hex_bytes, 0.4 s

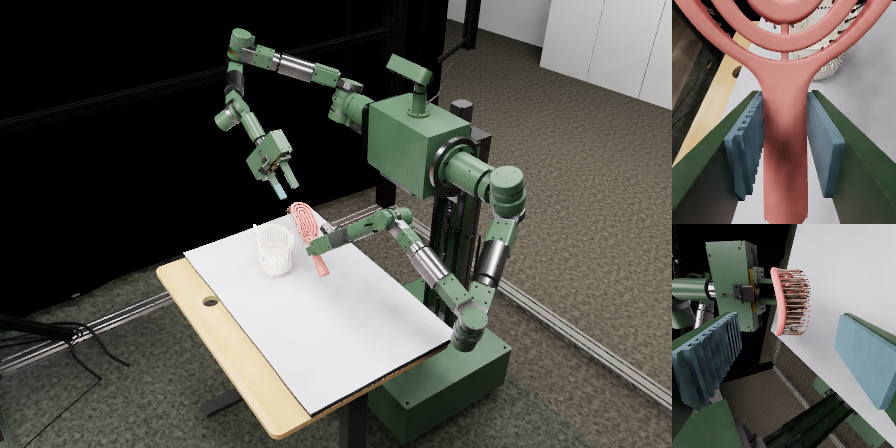R -138 946 1559, 49 61 -63, -54 77 34, 62. L -60 1074 1444, -62 65 45, 69 18 70, 24. Camera 1291, 0 56 83, 100 0 0

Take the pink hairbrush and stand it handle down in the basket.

8167F699F800800800514800800800800800800FFF
